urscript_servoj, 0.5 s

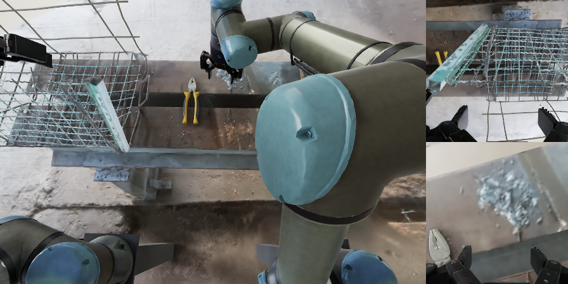R joints 104 -59 91 -122 -89 -149, 596 -12 70, 0 1 -100, -27 -96 -1, 77. L joints 71 -126 113 -103 -83 -15, 372 357 413, 45 -1 -89, 2 100 0, 88. Camera 73 -2 763, 38 2 -93, 2 -100 -1
servoj([1.8171, -1.0337, 1.5808, -2.1210, -1.5525, -2.6065]) # right
rq_move(30) # right
servoj([1.2456, -2.2073, 1.9743, -1.8054, -1.4466, -0.2625]) # left
rq_move(0) # left

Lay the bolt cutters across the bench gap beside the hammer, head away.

servoj([1.4124, -1.1030, 1.6299, -2.1051, -1.5602, -2.4079]) # right
rq_move(29) # right
